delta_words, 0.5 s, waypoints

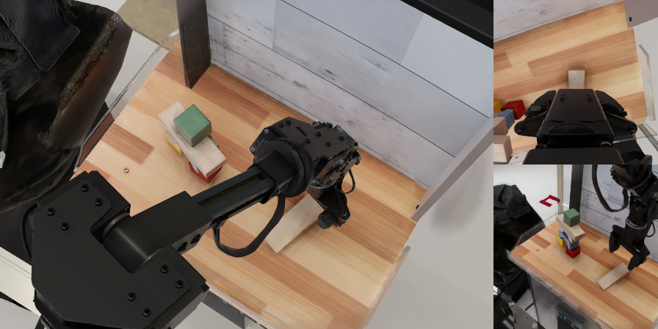R 70 725 215, 0 100 1, 65 1 -76, 55. Camera 805, 0 94 33, 100 0 0

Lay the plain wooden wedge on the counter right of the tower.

done
